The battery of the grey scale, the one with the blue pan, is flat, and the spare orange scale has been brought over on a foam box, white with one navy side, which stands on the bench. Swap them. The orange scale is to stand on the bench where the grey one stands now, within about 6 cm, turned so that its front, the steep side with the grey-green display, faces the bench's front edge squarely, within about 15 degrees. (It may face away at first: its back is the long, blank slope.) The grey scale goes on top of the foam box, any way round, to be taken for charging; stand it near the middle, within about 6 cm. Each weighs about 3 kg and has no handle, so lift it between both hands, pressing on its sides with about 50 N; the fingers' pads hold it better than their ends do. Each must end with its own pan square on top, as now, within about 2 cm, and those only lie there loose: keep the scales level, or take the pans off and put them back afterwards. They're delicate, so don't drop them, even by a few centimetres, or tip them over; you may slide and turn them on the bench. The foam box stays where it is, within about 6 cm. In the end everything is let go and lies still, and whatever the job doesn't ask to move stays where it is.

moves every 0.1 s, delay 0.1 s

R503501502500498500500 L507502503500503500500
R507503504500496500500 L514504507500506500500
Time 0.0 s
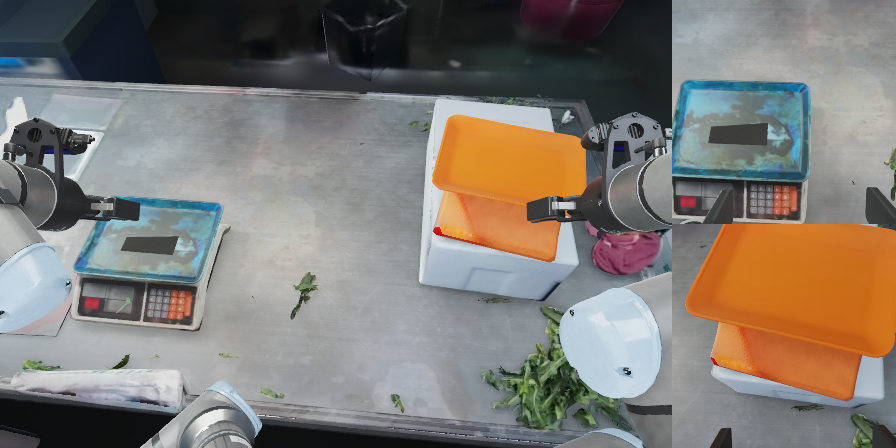C556 R584631342500588547600502497087 L404631348502587549600502494087

R515506508500491500500 L532509515500512500500
R521510513501487500500 L547514523501518500500
R530514518501482500500 L566519532501526500500
R536517521501478500500 L580523538501531499500
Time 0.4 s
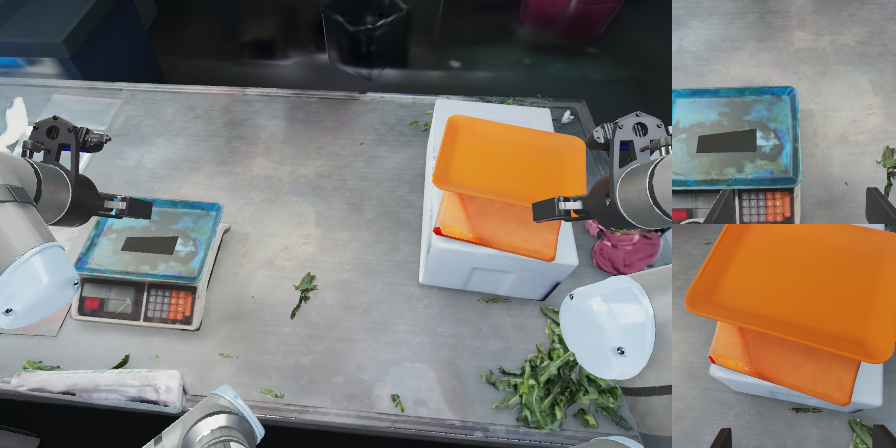C556 R587632344496588547600502505087 L412633352507587549599502483087

R541519524501475500500 L590526543501535499500
R545520525501474500500 L597528545501538499500
R547519526502473500500 L600529546501539499500
R548518526502473500500 L602529546501540499500
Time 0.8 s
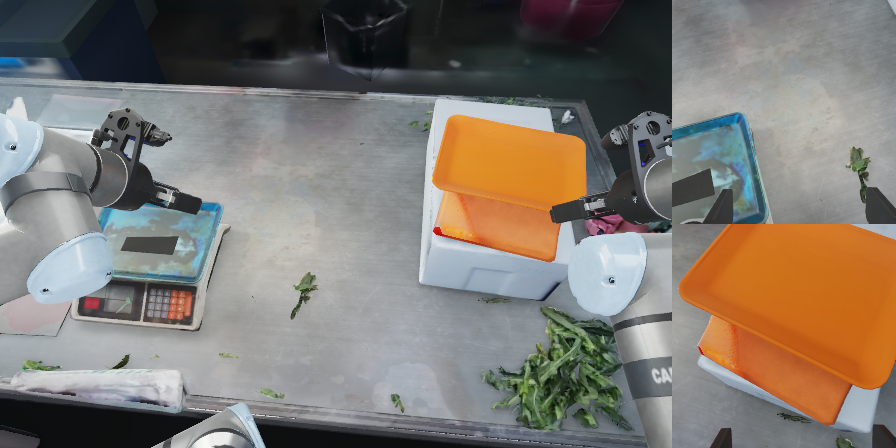C556 R597637349486588545597502526087 L433639363522586545589501455087

R548518526502472500500 L602528547501540499500
R549518526502472500500 L603528547501540499500
R548519526502472501489 L603528547501540499489
R548520526502472501489 L603528546501540499489
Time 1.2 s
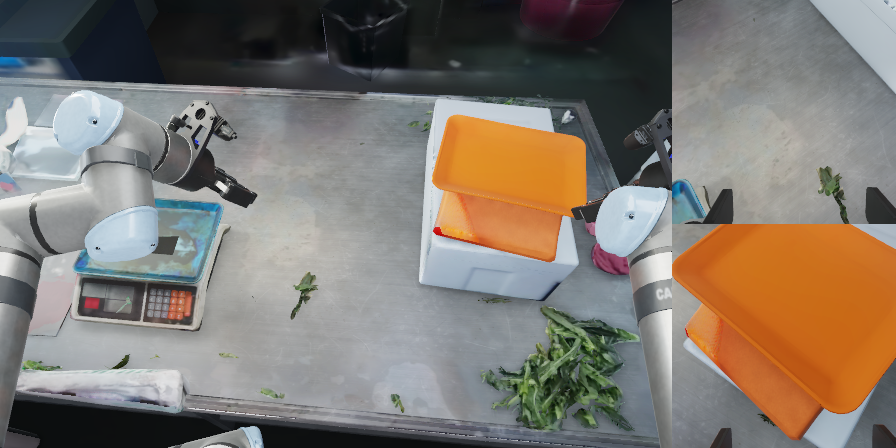C556 R608642356476588542588501547087 L457646375536586536570501429087

R547521527502473501481 L603529546501540498481
R546522527502473501481 L602529546501540498482
R544525527502473501483 L602529546500540498483
R543528528502473501485 L602529547500540498485
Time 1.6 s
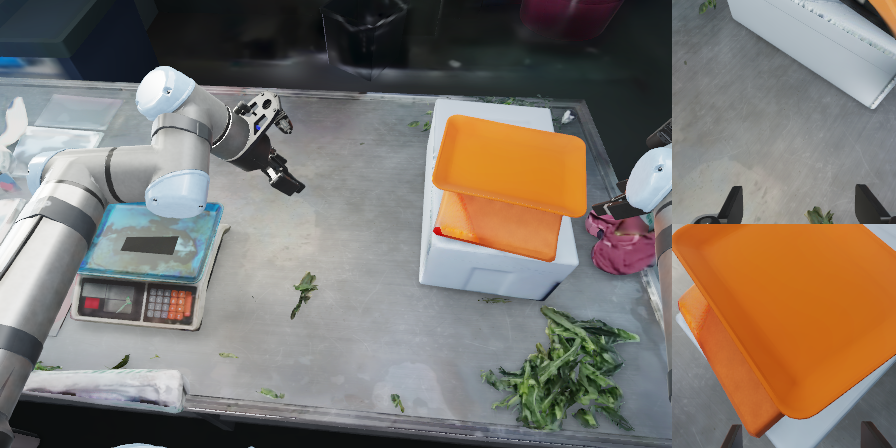C556 R619647362467587536575501566069 L481653387547585523543501410069

R541531528502473501484 L602529546500540499484
R539534529502473501485 L602530546500540499485
R537538530501473501491 L601530546500540499491
R535541530501473501492 L601530545500540498492
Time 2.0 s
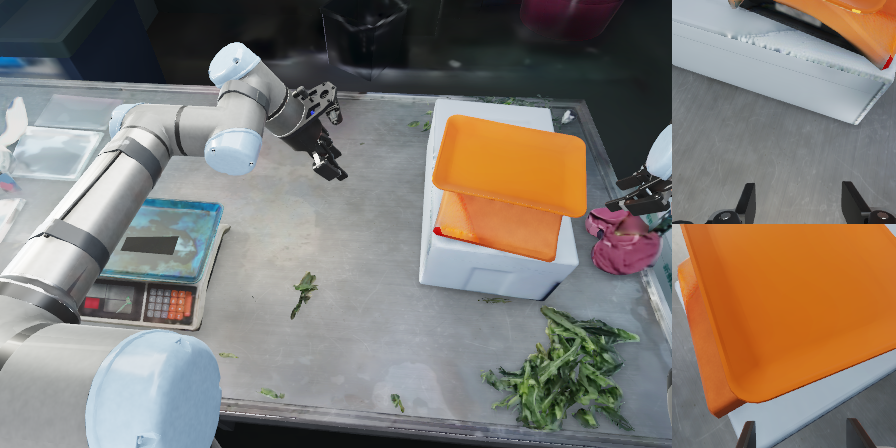C556 R628655369459586529558501581054 L504660399553585506511500401053

R531541528501475501500 L594528542500537498500
R528540527501477501500 L588526539500534498500
R523533522501481501500 L571522531500528499500
R518527518501485501500 L557518524499522499500
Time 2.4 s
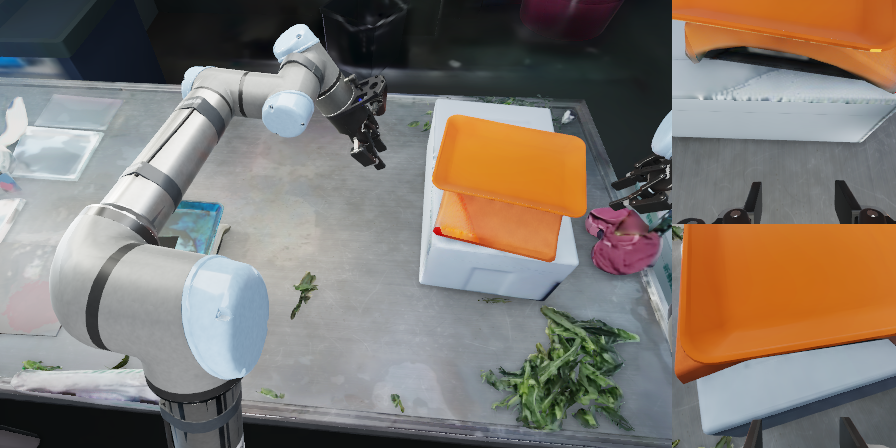C556 R635664376453586520540501592053 L526666410553584490481500402052

R512518512501490500500 L538512515499515499500
R508511507500494500500 L524508509499509500500
R505506504500497500500 L513504504500505500500
R503503502 L507502502
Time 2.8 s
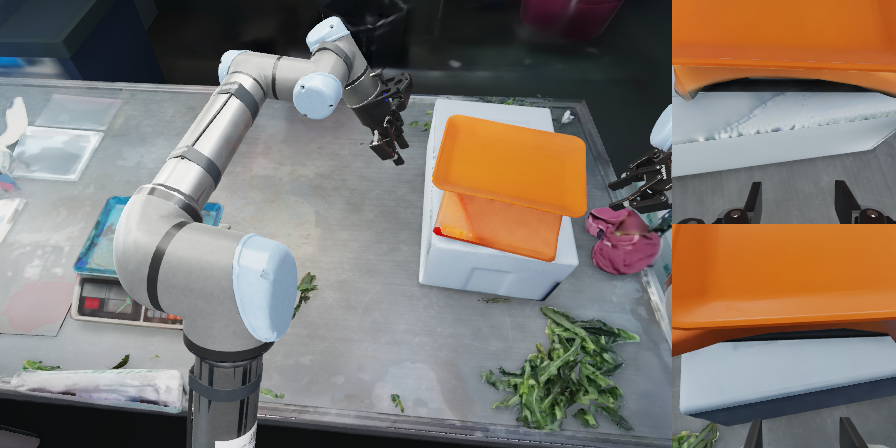C556 R638668379451586516532500595053 L535669413552584483469500405052

R502501501 L504501501
L502501500
hold
hold
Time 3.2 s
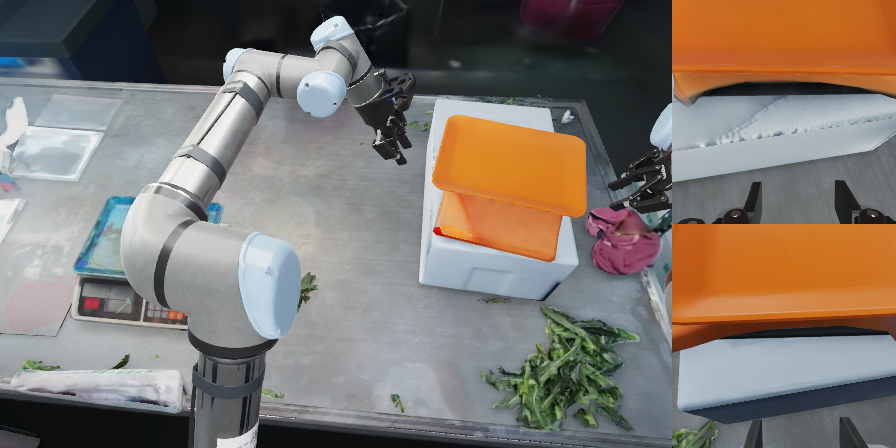C556 R638669379451586516532500595053 L536669414551584483468500405052

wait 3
R493508502500500499500 L508508497
R486515504499500498500 L516515493501500502500
R476527507499499496500 L529527487501499503500
R467535510498499495500 L539536483501499505500
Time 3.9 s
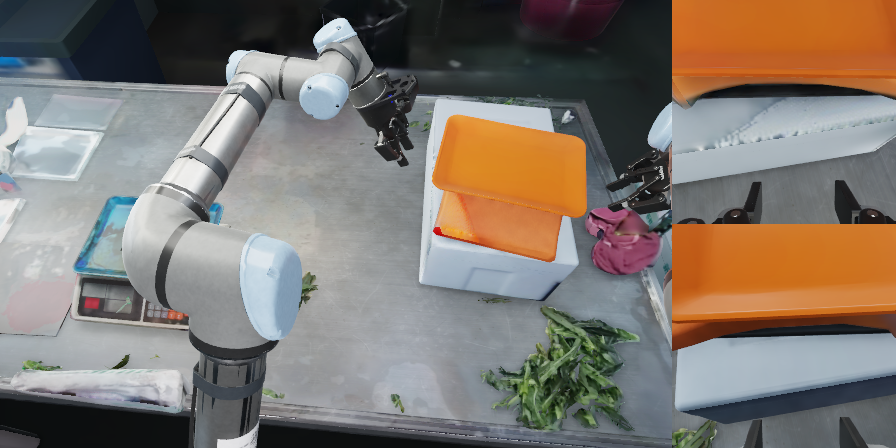C556 R637671380452586516532501595053 L538671413551584483468500405052

R463539511498499494500 L544541481501499506500
R461541511498499494500 L546543480502499506500
R466535509499500495500 L540537483502500505500
R471529507499500496500 L533531485501500504500
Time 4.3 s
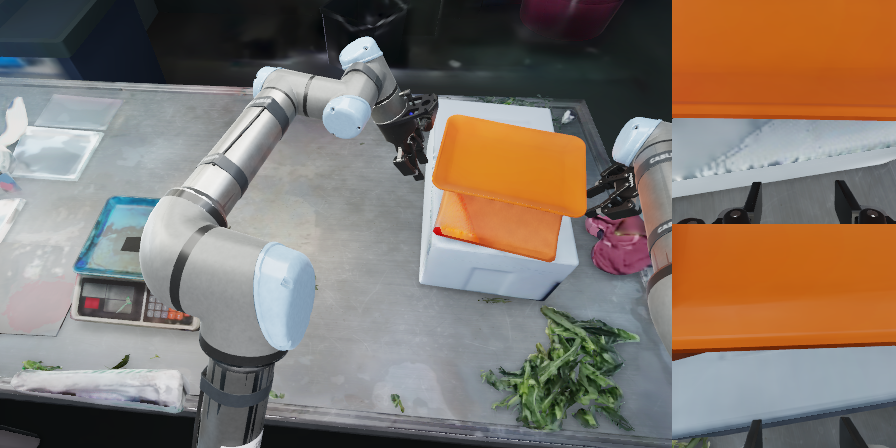C556 R628680382456589514531501595053 L549680409547587485469500405052

R479521505 L524523489
R485514504 L517516492
R490508502 L510510495
R494504501 L506506497
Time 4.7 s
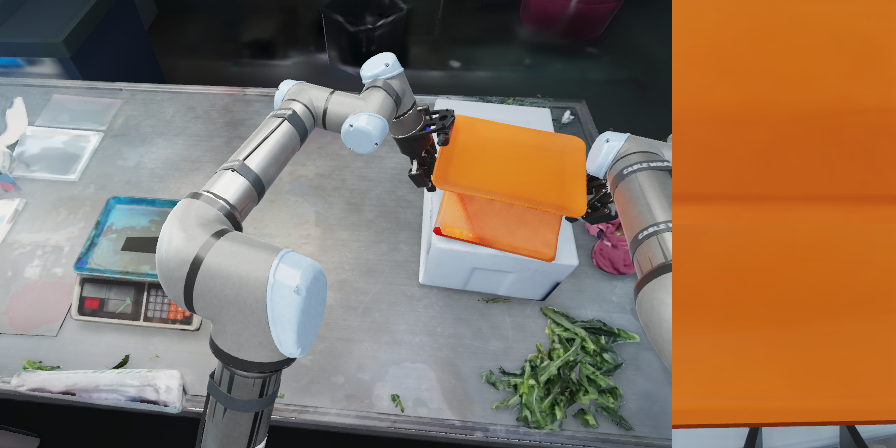C556 R624685383458590514532501595053 L554685406545588485469500405052

R496502501 L503504499
R497501500 L501503499
R498500500
hold
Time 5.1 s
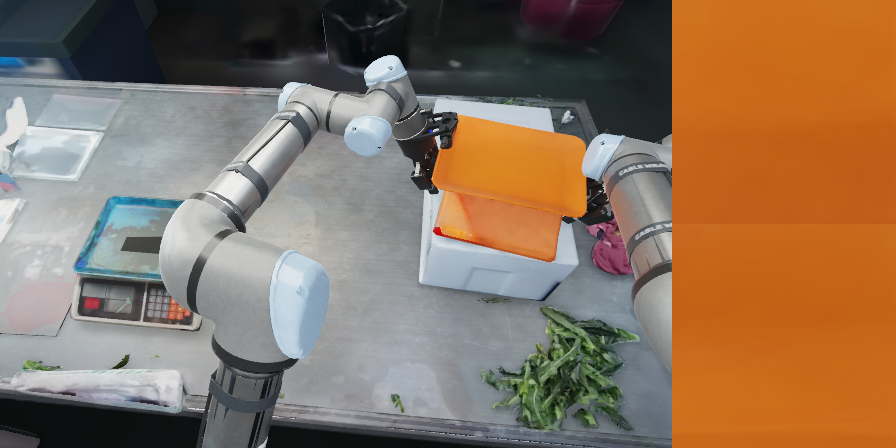C556 R623686384458590514532500595053 L555686406545588485469500405052

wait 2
R500501500 L500500501
R500502500 L500501501
R500502500
R499503500 L501501501
R499503501 L501502500
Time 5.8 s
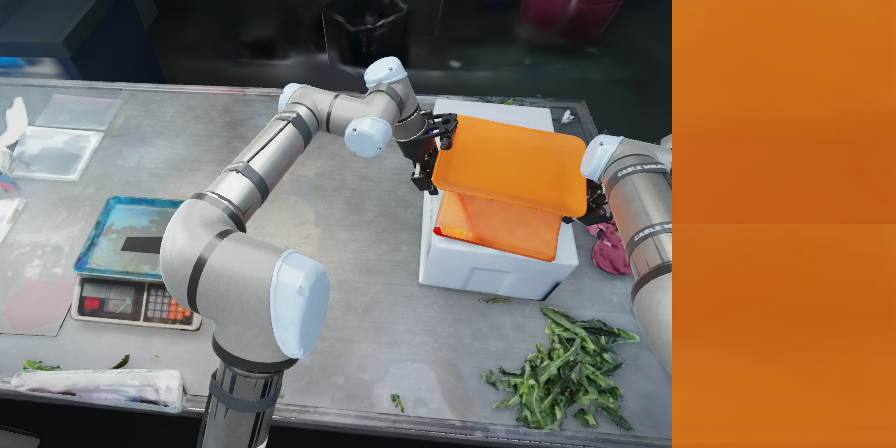C556 R623686383458590514531500595053 L555687406545588485469499405052

R499503501
R499503501 L501502500
R499504500 L501503500
R500504500 L501502500
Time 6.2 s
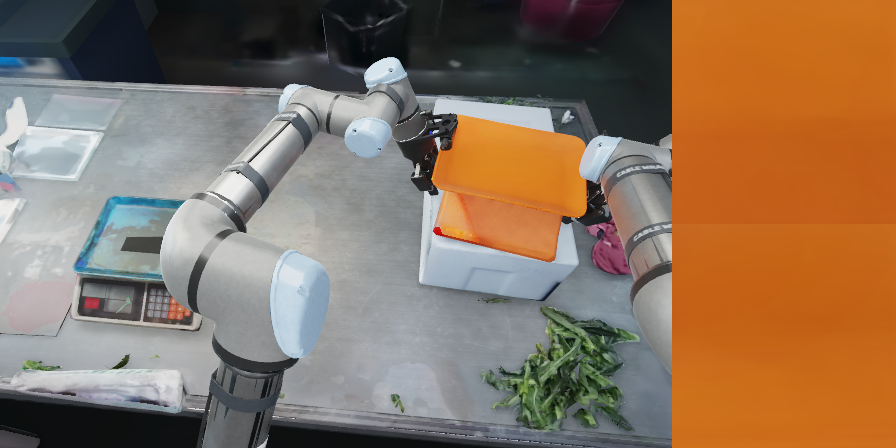C556 R622687384458590514531500595053 L555687406545588485469500405052

R500504500 L501503499
R500505500 L501504499
R500500500 L500500500
hold
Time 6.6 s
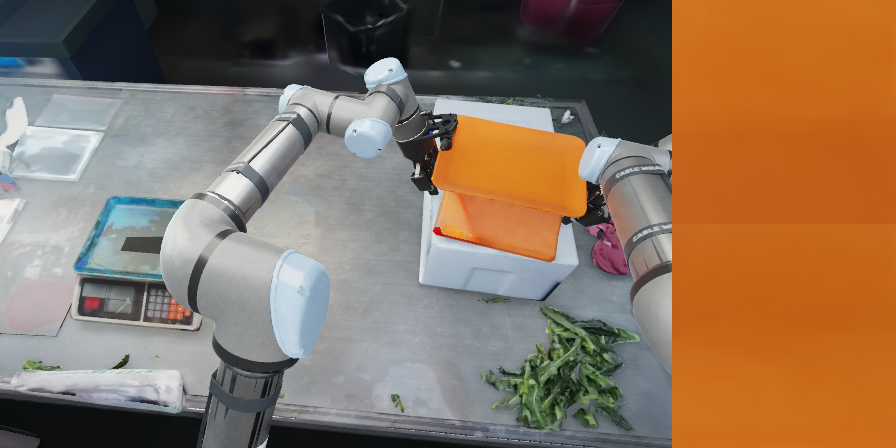C556 R622687384458590514531500595053 L555687406545588485469500405052

L500499500
L499498499
hold
hold
R500501501
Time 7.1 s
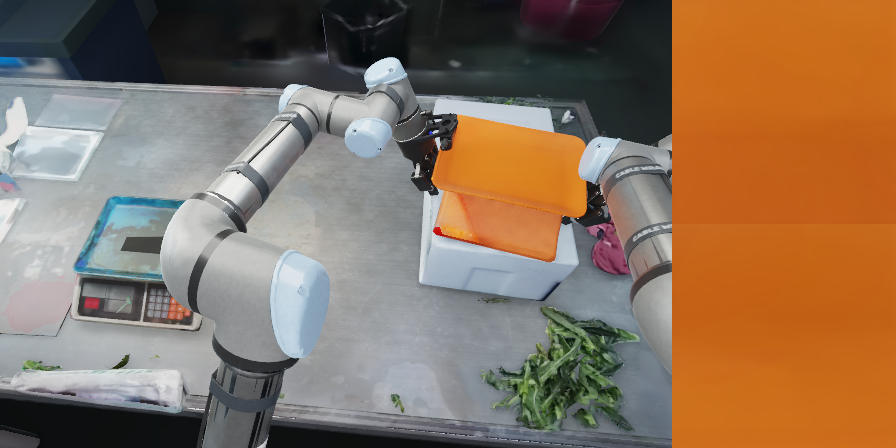C556 R622687383458590514531500595053 L555687406545588485469500405052

R500502500
R500503500
R500504500
R500505500
R500505500
R500505499
R500505499
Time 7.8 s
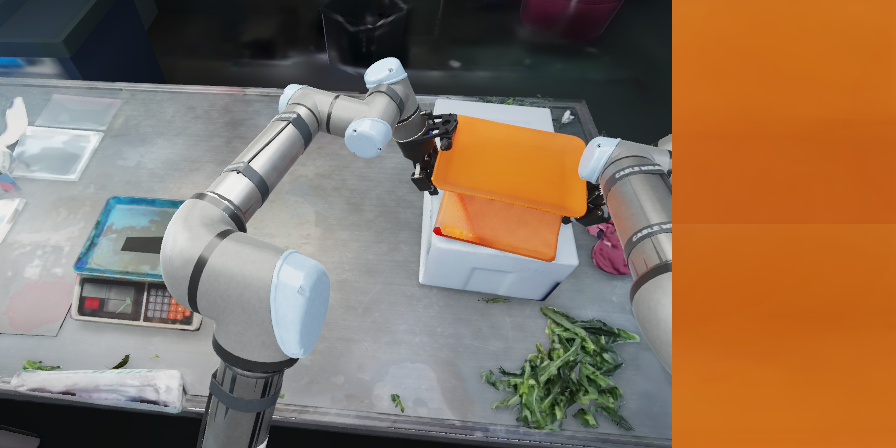C556 R622687384458590514532500595053 L555687406545588485469500405052

R500505499
R500505499
R500506499
R500505499
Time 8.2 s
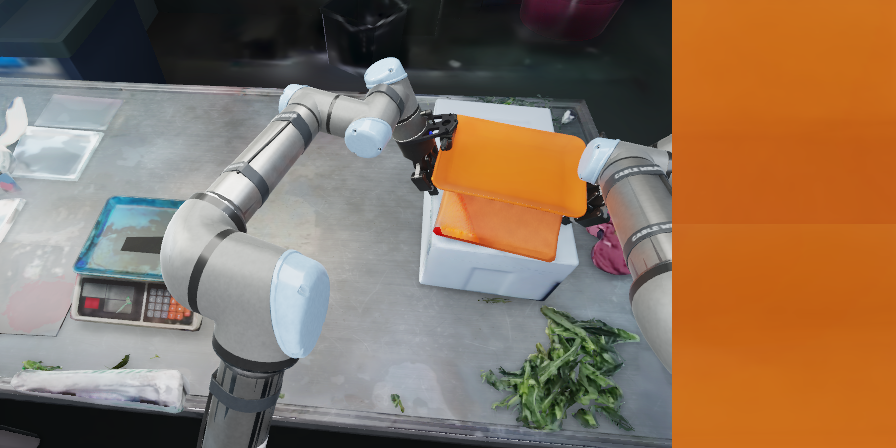C556 R622688384458590514532500595053 L555687406545588485469500405052

R500506499
R500500500 L500500500
hold
R500499499
R500498499
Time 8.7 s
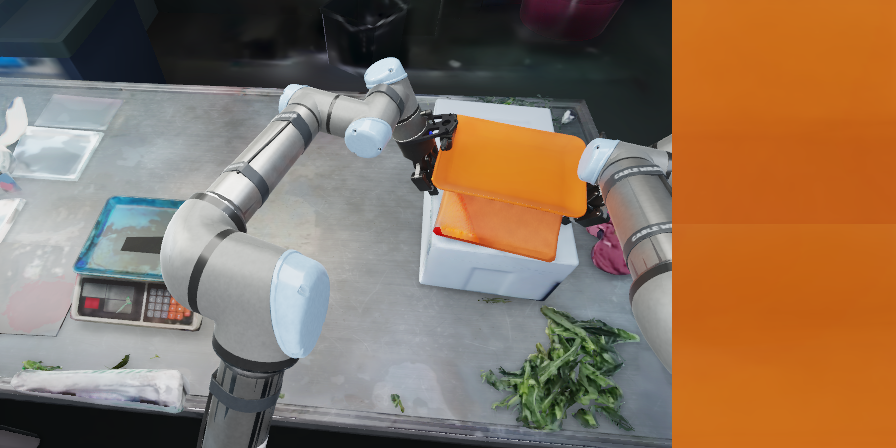C556 R622688384458590514532500595053 L555687406545588485469500405052

hold
hold
hold
R498499501 L501499499
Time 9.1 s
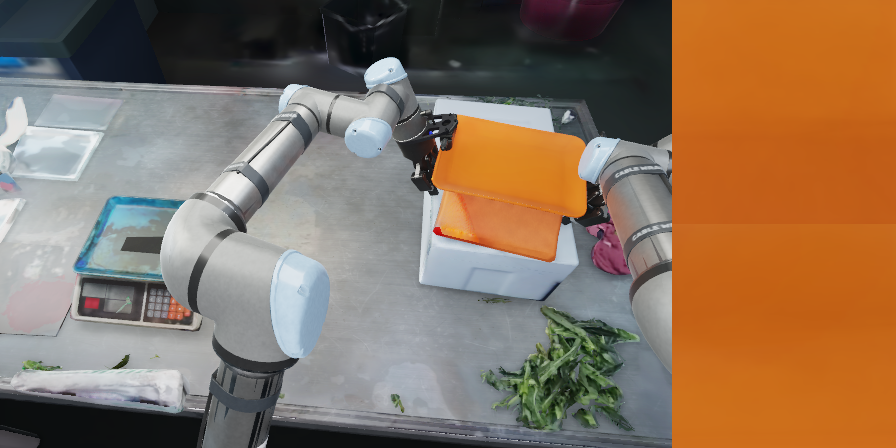C556 R622687384458590513532501595053 L555687406545588485469500405052

R495499501 L503499499
R495499502 L503499499
R496499501 L503499499
R497500501 L502499499
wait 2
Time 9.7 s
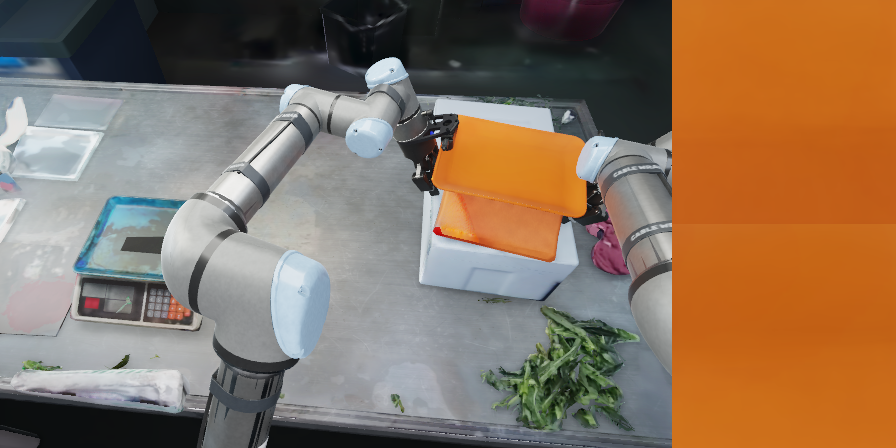C556 R621687384458590514532500595053 L556687406545588485469500405052

hold
R499503499 L501500499
R498504499 L502500499
R496504500 L504501498
R495503501 L505501498
R494502501 L506501498
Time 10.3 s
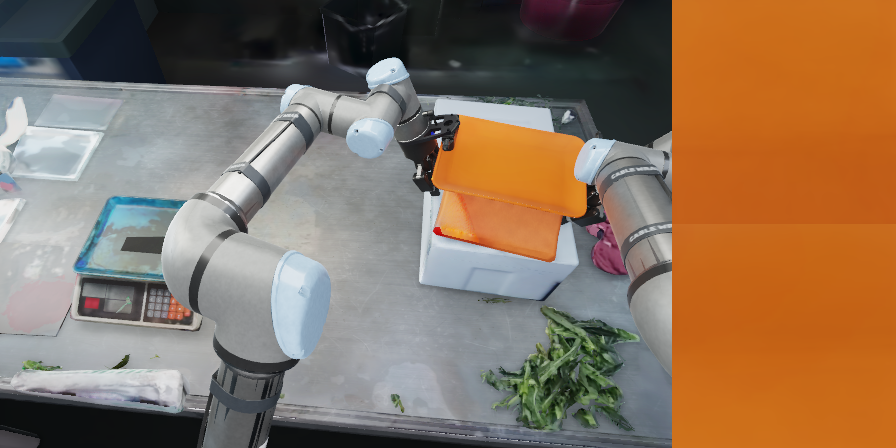C556 R620688384458590514532500595053 L556687405545588485469499405052

R494502501 L506501497
R494501501 L506501497
R494501502 L507500496
R494501502 L507500496
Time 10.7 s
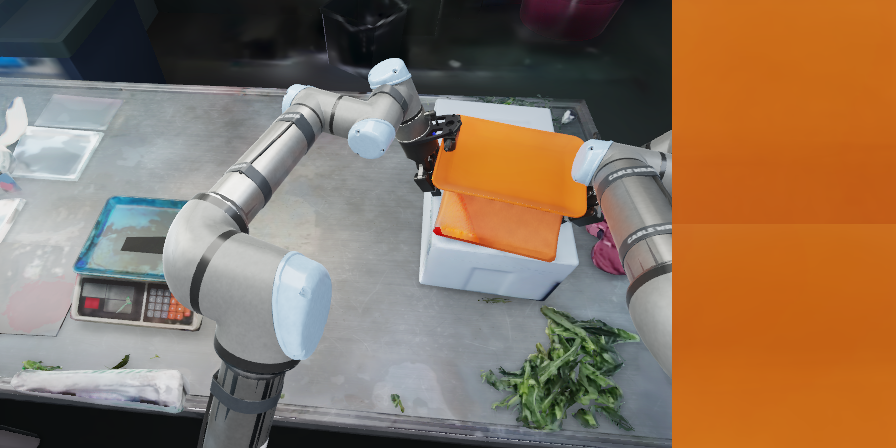C556 R620688384459590514532500595053 L557687405544588485469500405052

R494500502 L507499496
R494500502 L507499496
R494500502 L507498496
R494499502 L507498496
R494499502 L507497496
R495498502 L507496496
R495497502 L507495496
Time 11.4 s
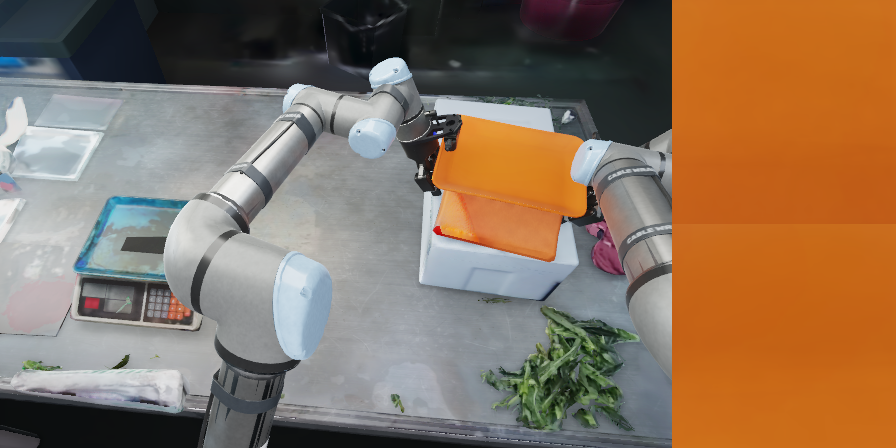C556 R620688384459590514532500595053 L557687405544589485469499405052

R495496502 L506494496
R495496502 L506494496
R496494503 L506492496
R496492503 L506490496
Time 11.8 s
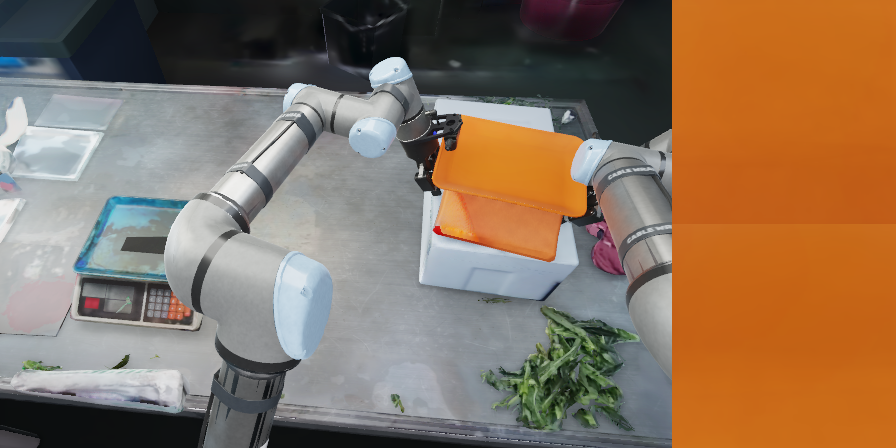C556 R619688384459590513532500595052 L557687405544589485469499405052

R496489503 L506487497
R496487503 L506485497
R496488503 L506487497
R496490503 L506489497
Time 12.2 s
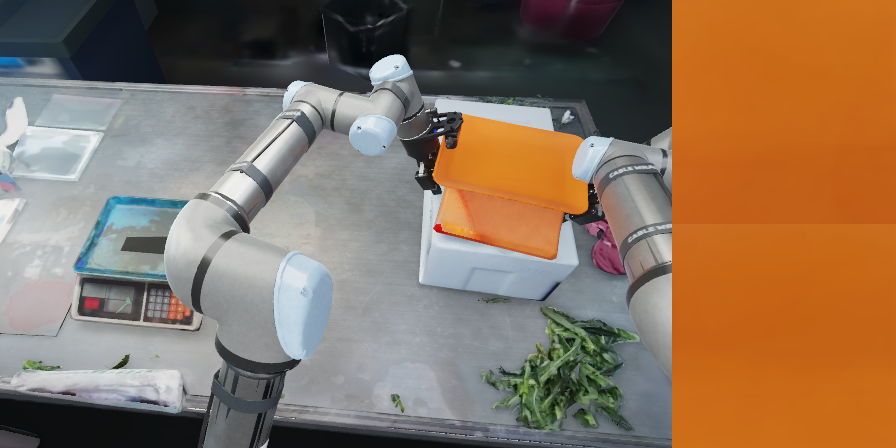C556 R619686384459590513532501595052 L557685405544589485469499405052

R496493503 L506491496
R496494503 L506492497
R496494503 L506493496
R496495503 L506493497
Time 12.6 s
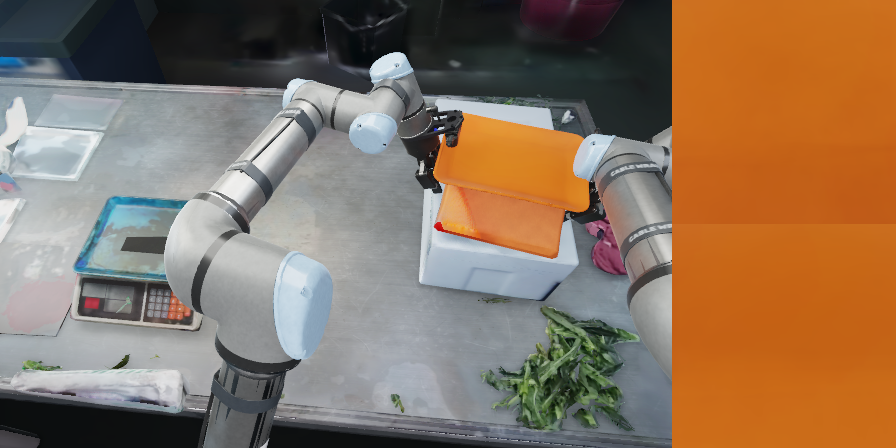C556 R619685384459590513532501595052 L557685405544589485469499405052

R496495503 L506493497
R496495503 L506493497
R496495503 L506493497
R496495503 L506494497
R496495503 L506494497
R496495503 L506494497
R495494502 L505493496
R494493501 L503493495
R491492499 L501492492
R489493497 L498492490
R485493495 L495491488
R483494493 L492491486
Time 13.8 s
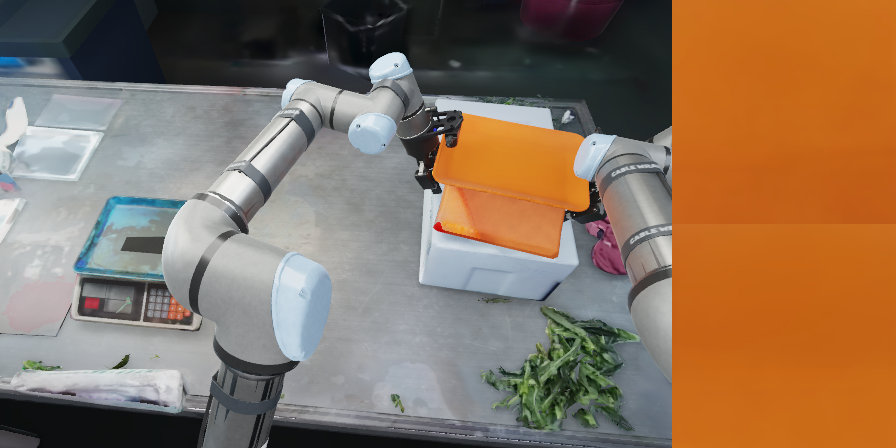C556 R618684383459590513532501595053 L556685404544589484469498405052

R480493491 L490491485
R478493490 L488491484
R477493489 L486491483
R477493489 L486490482
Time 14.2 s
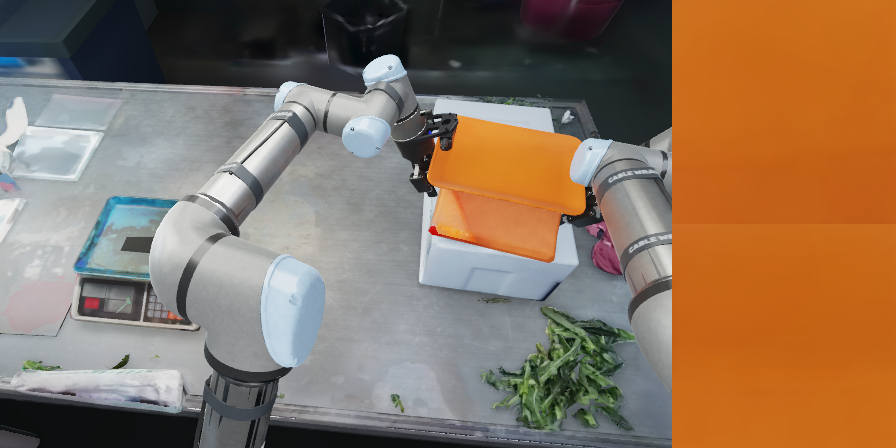C556 R615684380459590513532501595053 L552684401544589484469498405052

R476493488 L485490482
R476493488 L485490482
R476493488 L485491482
R476494488 L485491482
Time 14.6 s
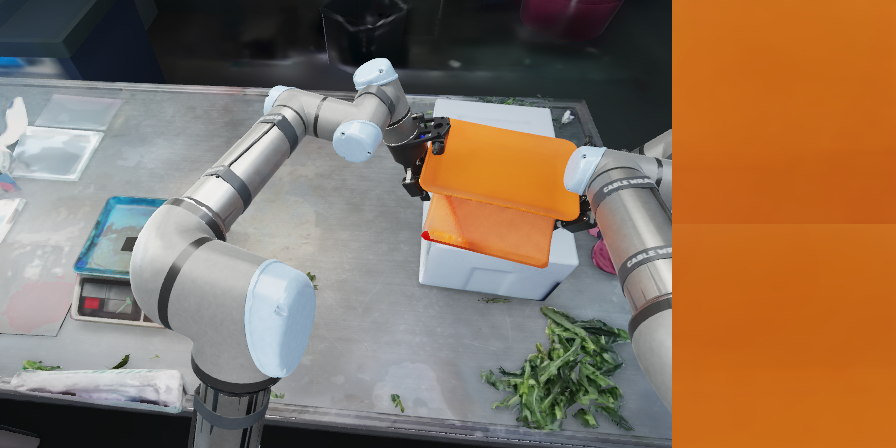C556 R610683376459590513532501595053 L548683398544589485469498405052

R481494491 L489492485
R481494491 L489492485
R481494491 L489492485
R479494490 L487492484
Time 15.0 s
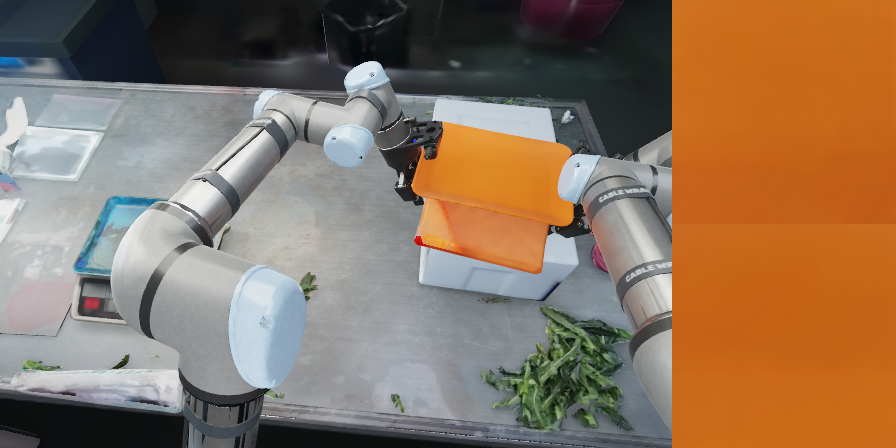C556 R606682373459590513532501595053 L544682394544589485469499405052

R478494489 L486491484
R477494489 L485491483
R476494489 L485491483
R476494489 L485492483
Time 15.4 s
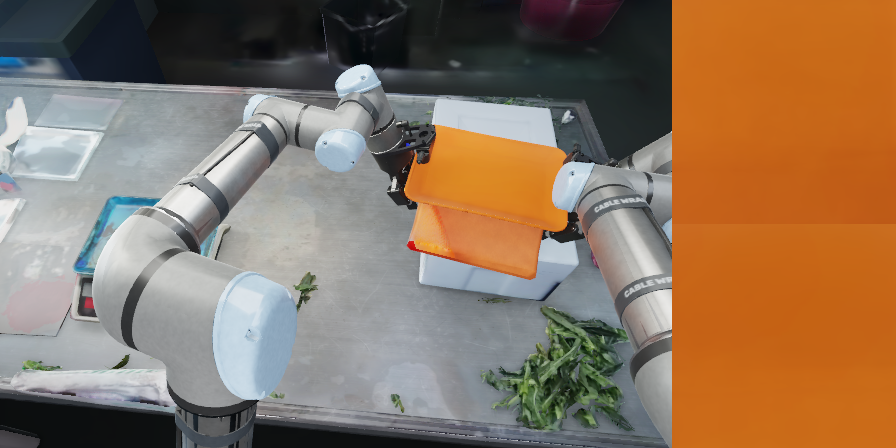C556 R601682369459590513532501595053 L539681390544589485469499405052

R476494488 L485492483
R481495492 L489493486
R481495492 L489493486
R481495491 L489493486
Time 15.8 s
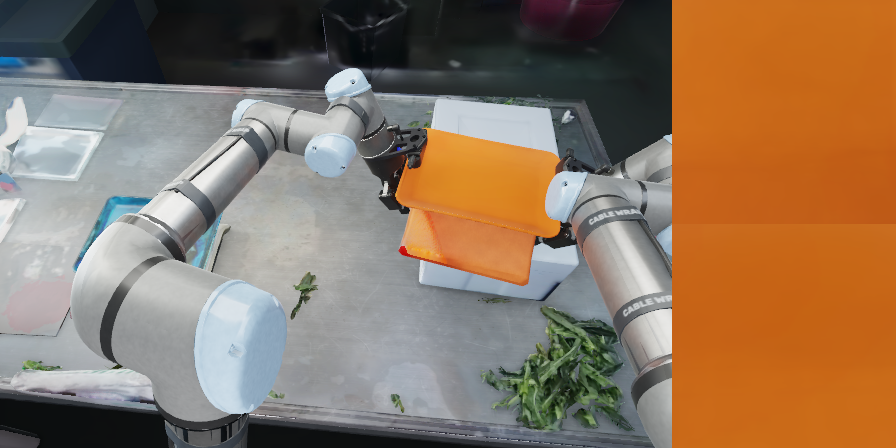C556 R598681367459590513532501595053 L535681388544589485469499405052

R479495490 L487493485
R478494489 L486493484
R477494489 L485493483
R477494488 L485493483
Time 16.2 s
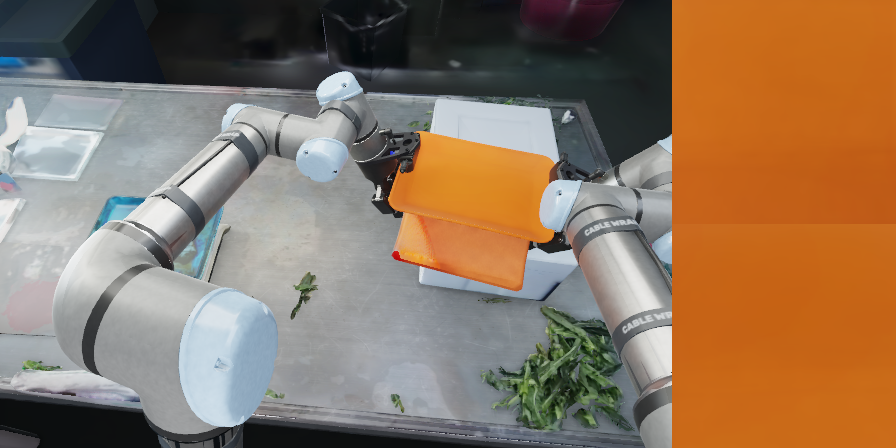C556 R594681363459590513532501595053 L531681385544589485469499405052

R477495488 L485493483
R476495488 L484493483
R481495492 L489493486
R481495491 L489494486
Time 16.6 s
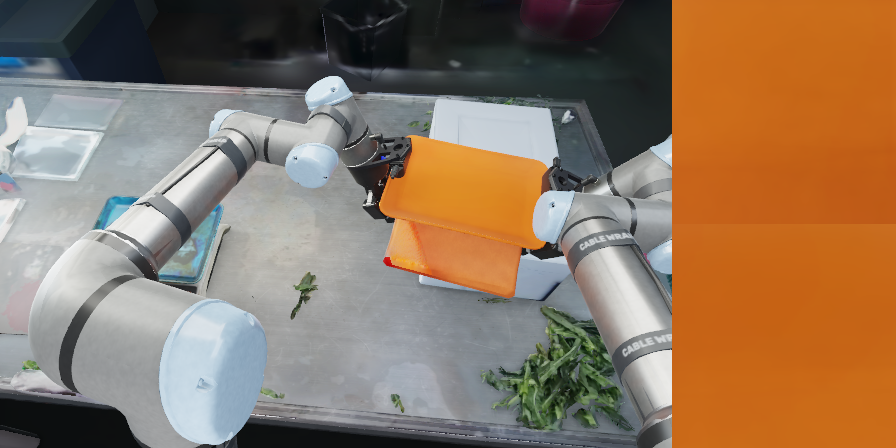C556 R589680360459590513532501595053 L526680381544589485469499405052

R481495491 L489494486
R480495490 L487494485
R478495489 L486494484
R477495488 L485494483
